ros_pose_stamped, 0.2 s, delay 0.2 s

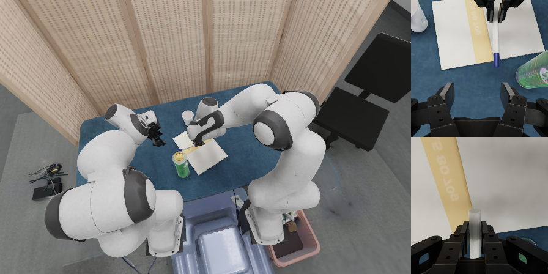R 387 59 99, -8 24 -97, -95 -32 0, 13. L 370 233 212, 14 -39 -91, -95 -31 -1, 53. Camera -186 43 1126, 51 -3 -86, -9 -100 -2
right_pose: {position: {x: 0.3873, y: 0.0589, z: 0.0994}, orientation: {x: -0.805, y: 0.579, z: 0.104, w: 0.075}}
right_gripper: {position: 0.0131}
left_pose: {position: {x: 0.3702, y: 0.2328, z: 0.2116}, orientation: {x: 0.792, y: -0.572, z: 0.174, w: 0.123}}
left_gripper: {position: 0.0526}

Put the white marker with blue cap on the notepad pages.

right_pose: {position: {x: 0.3764, y: 0.0266, z: 0.0904}, orientation: {x: -0.805, y: 0.579, z: 0.105, w: 0.077}}
right_gripper: {position: 0.0001}
left_pose: {position: {x: 0.3519, y: 0.2475, z: 0.2502}, orientation: {x: 0.792, y: -0.572, z: 0.171, w: 0.126}}
left_gripper: {position: 0.0742}
